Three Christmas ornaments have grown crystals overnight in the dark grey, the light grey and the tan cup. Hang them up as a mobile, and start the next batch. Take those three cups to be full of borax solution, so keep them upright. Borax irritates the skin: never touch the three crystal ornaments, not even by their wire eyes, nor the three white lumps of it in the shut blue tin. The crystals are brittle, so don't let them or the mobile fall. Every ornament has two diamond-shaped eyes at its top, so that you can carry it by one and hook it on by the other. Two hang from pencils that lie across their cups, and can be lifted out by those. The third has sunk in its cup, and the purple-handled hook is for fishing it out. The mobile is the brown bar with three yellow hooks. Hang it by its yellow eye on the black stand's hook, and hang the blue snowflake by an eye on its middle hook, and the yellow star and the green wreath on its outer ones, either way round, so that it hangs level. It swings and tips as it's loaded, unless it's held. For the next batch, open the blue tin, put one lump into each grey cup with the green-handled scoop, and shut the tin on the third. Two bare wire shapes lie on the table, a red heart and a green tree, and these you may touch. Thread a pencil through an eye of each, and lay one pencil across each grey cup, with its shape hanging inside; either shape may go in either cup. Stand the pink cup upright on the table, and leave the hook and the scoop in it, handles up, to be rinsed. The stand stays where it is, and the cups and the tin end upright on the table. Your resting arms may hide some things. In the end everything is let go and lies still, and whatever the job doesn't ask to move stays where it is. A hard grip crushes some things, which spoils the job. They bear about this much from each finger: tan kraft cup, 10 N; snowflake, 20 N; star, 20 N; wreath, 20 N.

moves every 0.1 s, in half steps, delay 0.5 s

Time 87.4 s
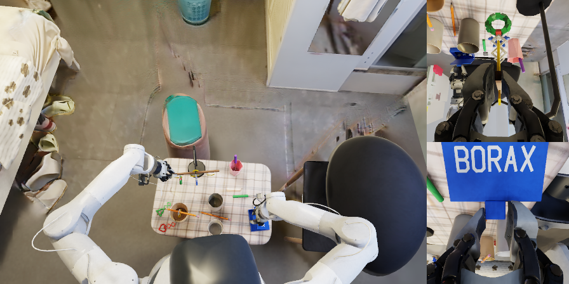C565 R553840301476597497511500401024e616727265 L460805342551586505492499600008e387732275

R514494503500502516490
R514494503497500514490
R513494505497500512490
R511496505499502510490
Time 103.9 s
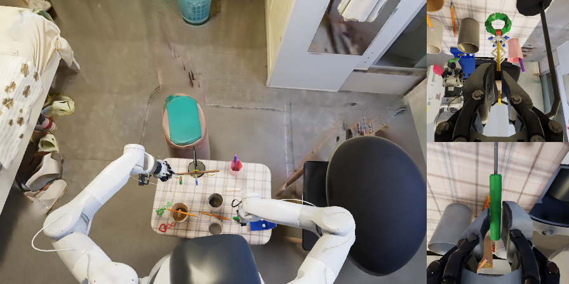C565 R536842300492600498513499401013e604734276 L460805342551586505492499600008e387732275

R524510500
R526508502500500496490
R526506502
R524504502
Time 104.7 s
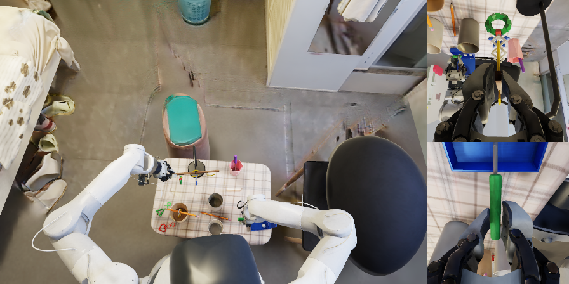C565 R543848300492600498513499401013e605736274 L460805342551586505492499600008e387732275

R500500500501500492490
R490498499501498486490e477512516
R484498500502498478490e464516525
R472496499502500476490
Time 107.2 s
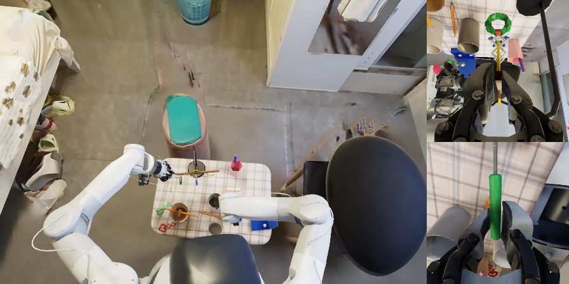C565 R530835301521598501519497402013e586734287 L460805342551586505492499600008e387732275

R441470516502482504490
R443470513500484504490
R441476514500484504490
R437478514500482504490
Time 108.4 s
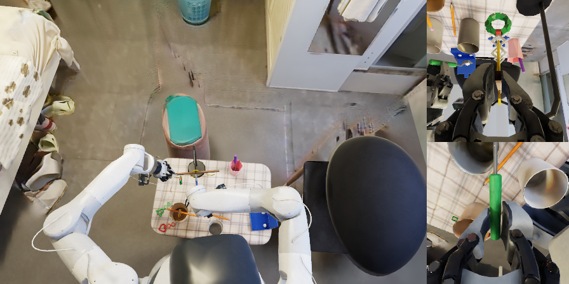C565 R497823307512599508550500414013e562728293 L460805342551586505492499600008e387732275

R486504501
R484504501500496500490
R484504501
R490502501
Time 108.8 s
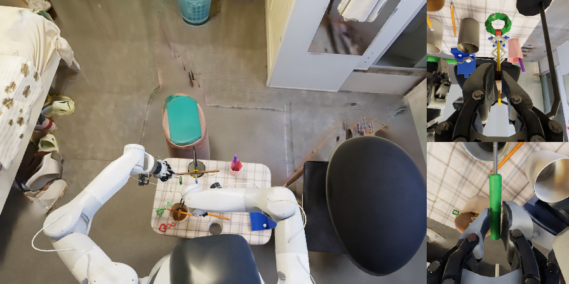C565 R492823308511599508553501415013e558729293 L460805342551586505492499600008e387732275

R496502502
hold
hold
hold
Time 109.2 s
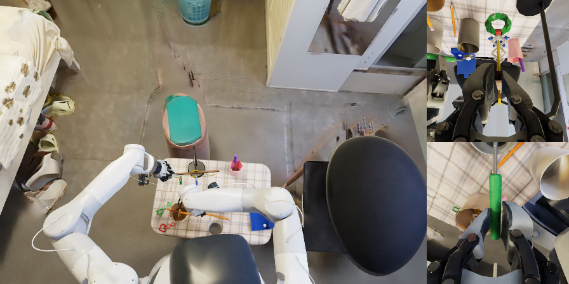C565 R489824308510599508555501417013e556729293 L460805342551586505492499600008e387732275

hold
R500504502499500506490
R503506506495502509490
R509514511491508515490
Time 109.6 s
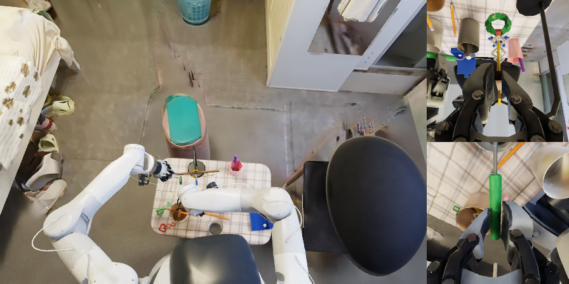C565 R489824309510599508556501417013e556730293 L460805342551586505492499600008e387732275

R507518515490512523490
R516520517486514525490
R515516515485514530490
R518512516487516531490
R522508516487516529490
R519506512487514531490
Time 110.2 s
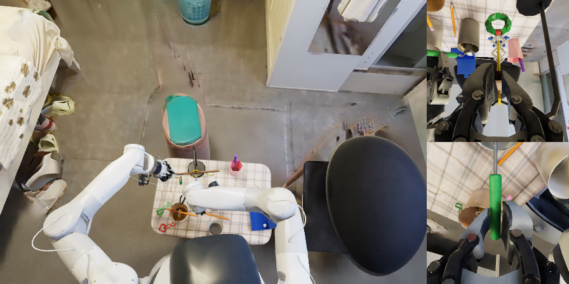C565 R489826310501600504553503415013e560732292 L460805342551586505492499600008e387732275

R521506514489514531490
R525508514489514531490
R525506514489514531490
R527506512491516531490
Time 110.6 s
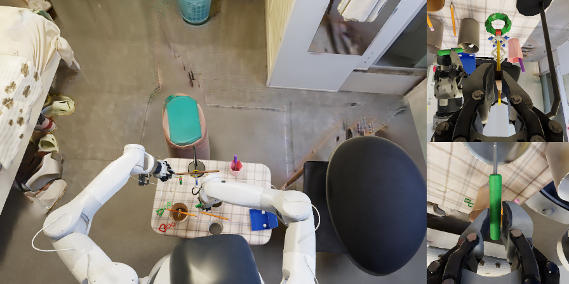C565 R491829313479598495543505410013e573737290 L460805342551586505492499600008e387732275

R523504510491514533490
R519502506491510529490
R517500506492508525490
R513498505496506518490
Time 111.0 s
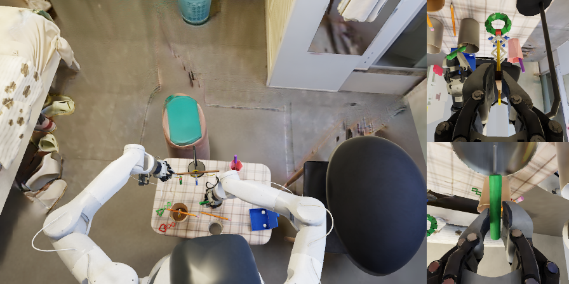C565 R494829316456589490534506406013e585741285 L460805342551586505492499600008e387732275

R510500503497504512490
R502484502499502506490
R500474502e507474507
R496446500502500496490e511458511
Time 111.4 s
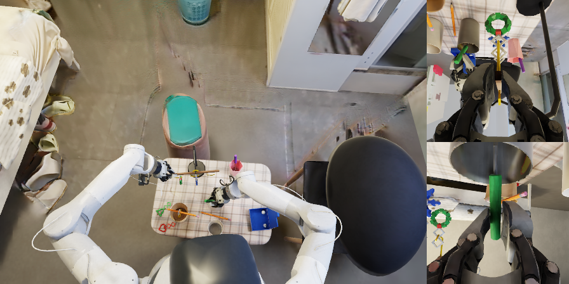C565 R498829318436576489525507403013e594746279 L460805342551586505492499600008e387732275

R496432500503498492490
R492420501503498494490
R492420501504498496490
R494438501502500496490
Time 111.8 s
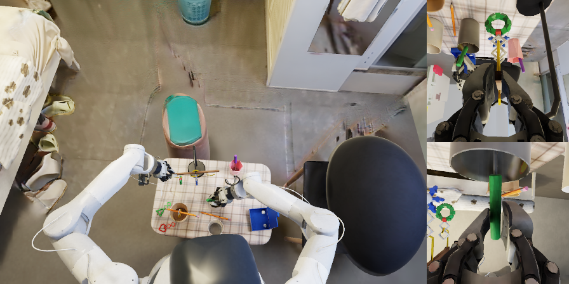C565 R499827318430571489522506403013e596746277 L460805342551586505492499600008e387732275

R496456502
R500478502
R502490502
hold
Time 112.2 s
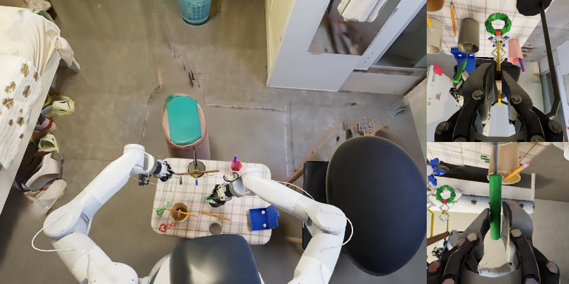C565 R498814318434574489522506403013e598738279 L460805342551586505492499600008e387732275

hold
hold
R512500497502500496490
R524500494503502490490
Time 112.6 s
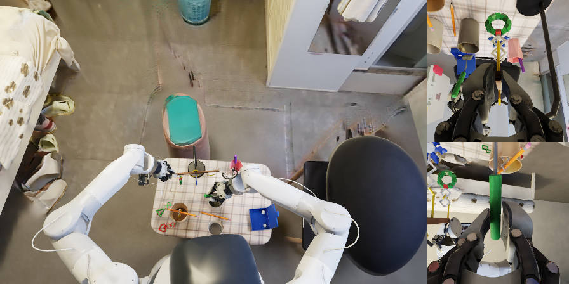C565 R497807318435575490522506403013e600734279 L460805342551586505492499600008e387732275

R545510488502504482490
R559518482502506476490
R561534482502506474490
R555544483502504476490
R545542486502504480490
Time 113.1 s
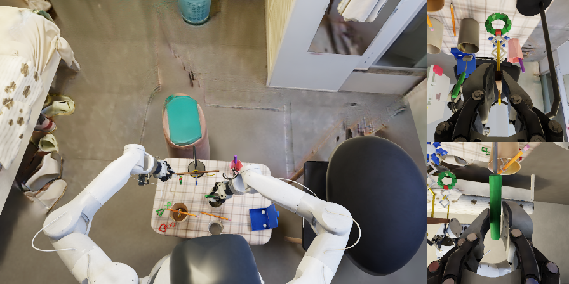C565 R499807317437577491522506403013e601733279 L460805342551586505492499600008e387732275

R539546488502504480490
R539554488500504478490
R537558488500502478490
R539558488500502478490
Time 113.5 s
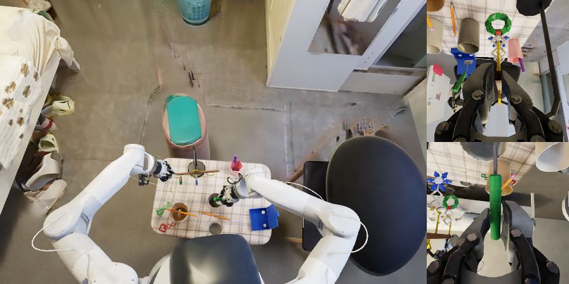C565 R510812315450587494519504402013e604730277 L460805342551586505492499600008e387732275

R541556486500504476490
R539552486500504478490
R521532492499500488490e496520498
R522524494499500490490e498518496
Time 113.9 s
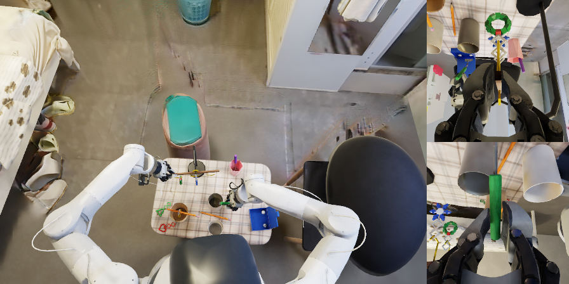C565 R519822313464593497517503401013e604731276 L460805342551586505492499600008e387732275

R522524494501502490490
R523524492501502488490
R519520492499502490490
R514516495499500492490
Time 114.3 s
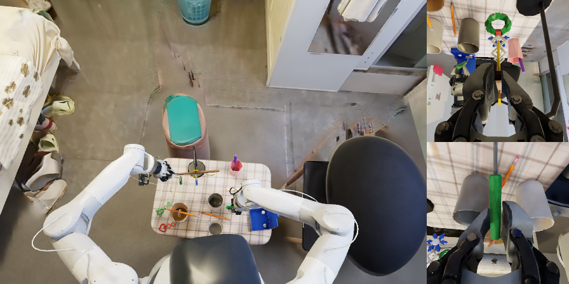C565 R527833311479598497515501401013e602733278 L460805342551586505492499600008e387732275

R512514495499500494490
R510512495499500494490
R512512497499502494490
R512512497499502494490
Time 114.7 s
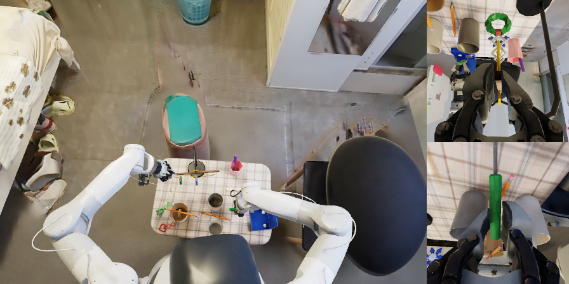C565 R531837310486599498514500401013e602735277 L460805342551586505492499600008e387732275

R512512495499500494490
R506506495
R502504498
hold
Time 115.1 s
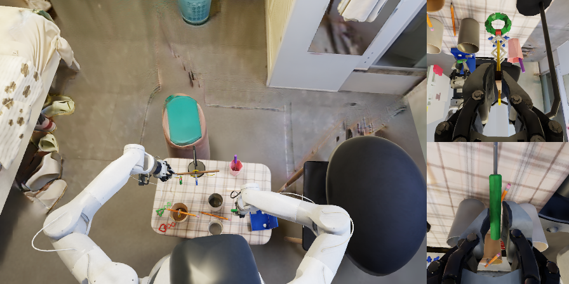C565 R533839309490599498514499401013e601736278 L460805342551586505492499600008e387732275

hold
R504506500
R508512501
R512522501500502502490
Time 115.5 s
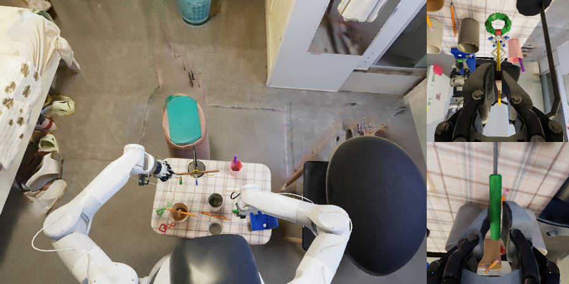C565 R535841308493600497514498401013e601736278 L460805342551586505492499600008e387732275

R518530500
R524530498
R522526498500502502490
R522520500
R524516500
R524510500
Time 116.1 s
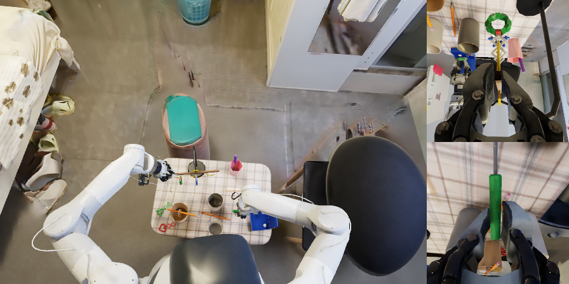C565 R536843309492600498513499401013e601737277 L460805342551586505492499600008e387732275

R524508500500500496490
R524508500
R522504502
R518504500
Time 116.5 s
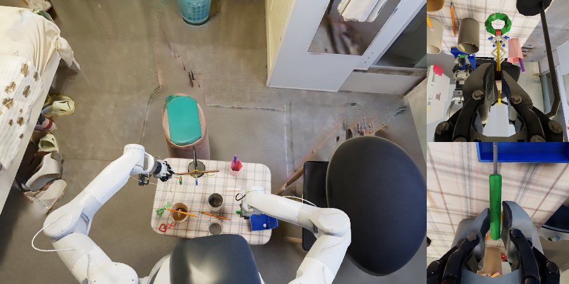C565 R540848309491600499512500401013e603739276 L460805342551586505492499600008e387732275

R512502501
R504502500500500496490
R500500500499500492490
R492498501501500486490
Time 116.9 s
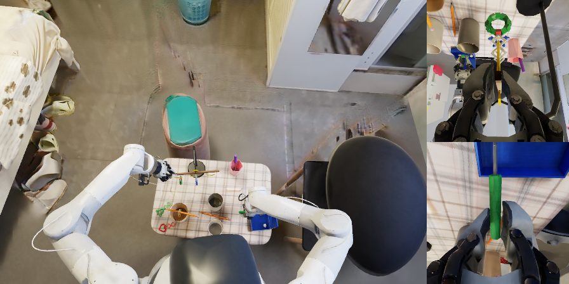C565 R544849309492600498513499401013e604739275 L460805342551586505492499600008e387732275

R486496501502500482490e474510519
R478490498502500480490e464512523
R470486497502500478490
R466476497502498482490
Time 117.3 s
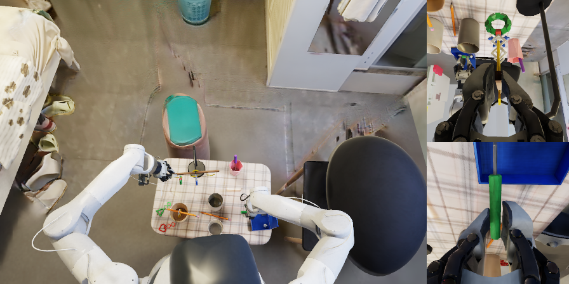C565 R546850309495600498512499401013e604739275 L460805342551586505492499600008e387732275

R466468499501498488490
R474460500
R476456502
R484464501
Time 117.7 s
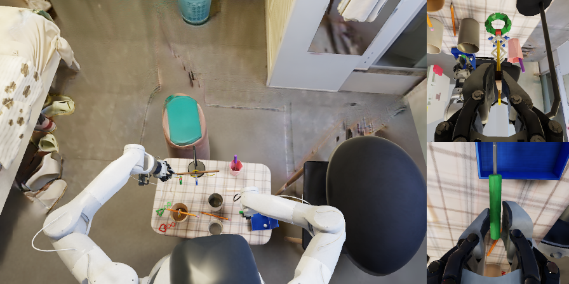C565 R544848309509600499511498401013e598740279 L460805342551586505492499600008e387732275

R488474503502500504490
R494488501
R500496500
hold
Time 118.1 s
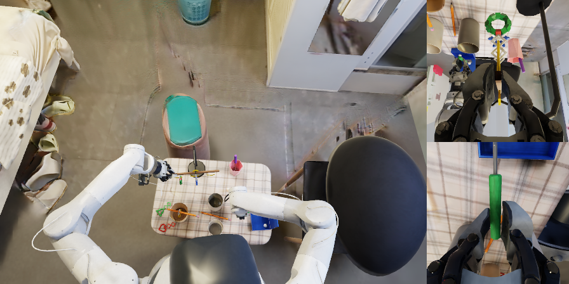C565 R539842308517598499512497401013e592739283 L460805342551586505492499600008e387732275

hold
hold
R494496501500500496490
R490494497501498490490
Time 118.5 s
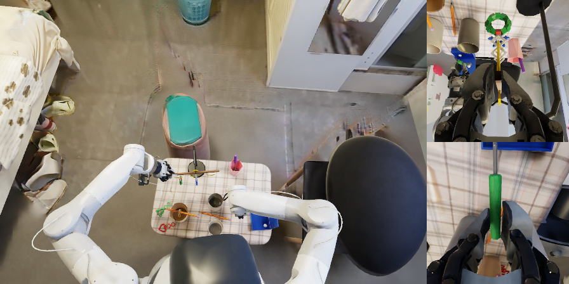C565 R537838308516599500512498401013e593737283 L460805342551586505492499600008e387732275

R479490492502496482490
R473486486502496476490
R458482478500494480490e423478533
R449478473500492484490e420472530
R448470477501490492490
R443472473498490502490
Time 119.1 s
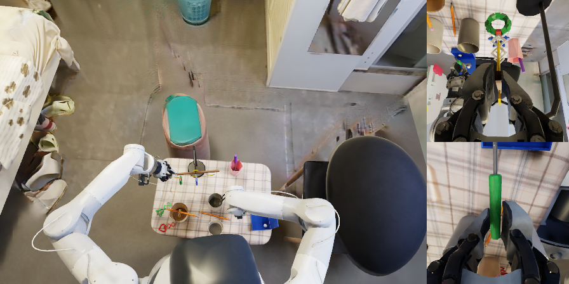C565 R536837307521598501512498401013e589736285 L460805342551586505492499600008e387732275

R454478478498494504490
R452478476499494506490e469476509
R443476471499492508490e465474509
R452478476501492506490
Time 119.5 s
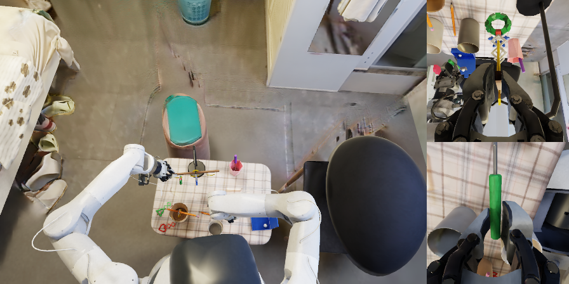C565 R527832302534594502516497401013e575734290 L460805342551586505492499600008e387732275

R449484473499492508490
R441488469497490512490
R445490471497492512490
R445494471497494512490
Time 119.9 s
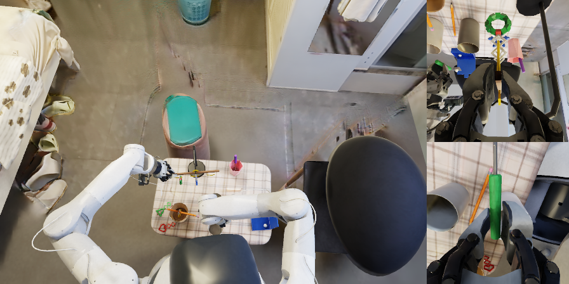C565 R517828297530595503521496402013e569731292 L460805342551586505492499600008e387732275

R441496469497492512490
R445496469499492512490
R455498474499494510490
R464498477499494508490
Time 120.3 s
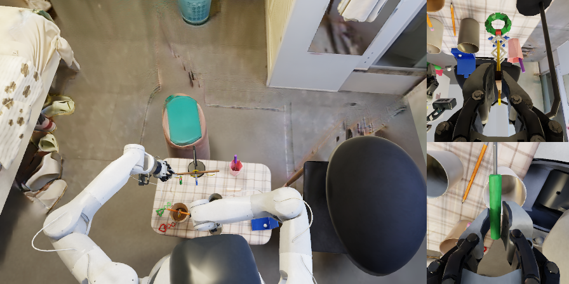C565 R506825292523597504527497404013e564730293 L460805342551586505492499600008e387732275

R468498483499496508490
R475498486499496506490
R481500490
R485500491498498504490
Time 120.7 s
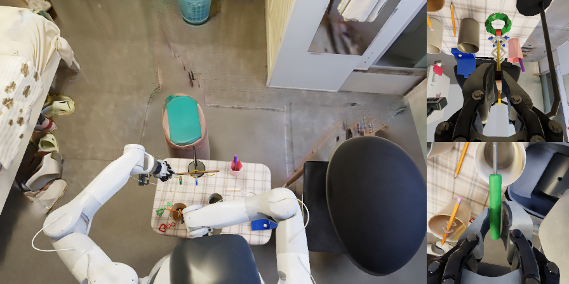C565 R495824286515599504532499405013e560731293 L460805342551586505492499600008e387732275

R485500493
R487500493500498502490
R485498491500498504490
R485498493
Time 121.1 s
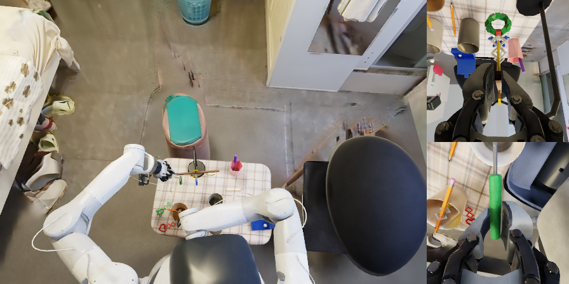C565 R489823283510599503534499406013e557732292 L460805342551586505492499600008e387732275

R491500495
R496500496
hold
hold
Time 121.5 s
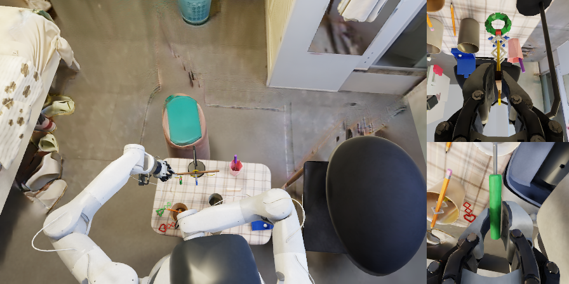C565 R487823282508600503536500407013e556733292 L460805342551586505492499600008e387732275

R502504500498500504490
R504508502497500508490
R513514505494502517490
R517520506492504523490
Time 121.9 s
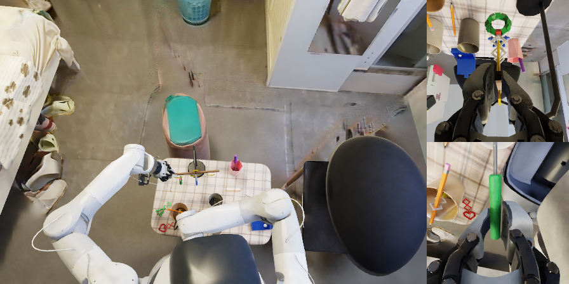C565 R485823281507600503536500407013e556733292 L460805342551586505492499600008e387732275

R525522508490506527490
R523520506489508529490e596536475
R525514506489508531490e597536467
R520508502489508533490
R524506504491506531490
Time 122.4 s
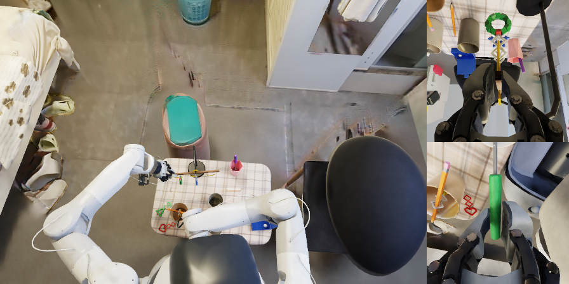C565 R486825282497600500535501406013e563735292 L460805342551586505492499600008e387732275

R527508506491506531490
R528508503491508531490
R530510503491508531490
R528508501491506531490
